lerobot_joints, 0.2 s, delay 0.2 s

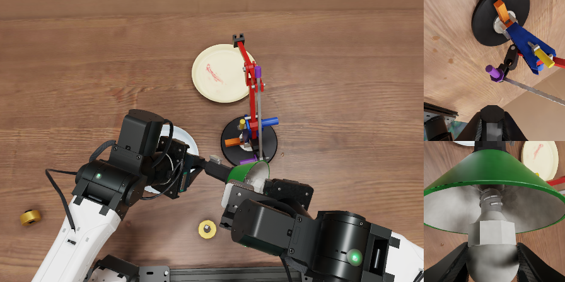R joints 71 68 77 -79 29 -11, 155 -53 281, 56 13 -82, 81 -26 52, 36. L joints -23 64 55 -48 27 -96, 229 72 218, 26 -61 -74, 83 -24 50, 15. Camera 36 40 917, 32 1 -95, -2 -100 -1
{"right_j1.pos": 70.8, "right_j2.pos": 68.2, "right_j3.pos": 76.9, "right_j4.pos": -78.7, "right_j5.pos": 28.5, "right_j6.pos": -10.9, "right_grip.pos": 38, "left_j1.pos": -22.9, "left_j2.pos": 64.1, "left_j3.pos": 55.3, "left_j4.pos": -48.4, "left_j5.pos": 27.4, "left_j6.pos": -96.0, "left_grip.pos": 16}

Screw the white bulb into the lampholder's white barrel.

{"right_j1.pos": 72.3, "right_j2.pos": 69.1, "right_j3.pos": 77.5, "right_j4.pos": -78.9, "right_j5.pos": 29.6, "right_j6.pos": -8.7, "right_grip.pos": 0, "left_j1.pos": -23.1, "left_j2.pos": 64.3, "left_j3.pos": 55.1, "left_j4.pos": -48.2, "left_j5.pos": 27.3, "left_j6.pos": -96.7, "left_grip.pos": 0}
